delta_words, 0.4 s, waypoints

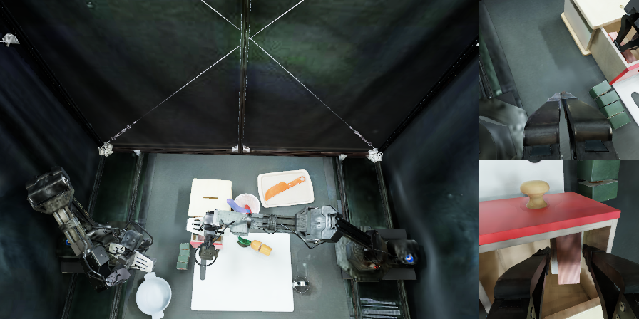R -124 1162 270, -32 95 1, -95 -32 6, 35. L -294 1071 217, 30 66 69, 92 0 -40, 0. Camera 1232, 1 90 44, 100 -1 0

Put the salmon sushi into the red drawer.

R right 3 down 19 near 1 tipright 1 close 35 L right 0 tipaway 0
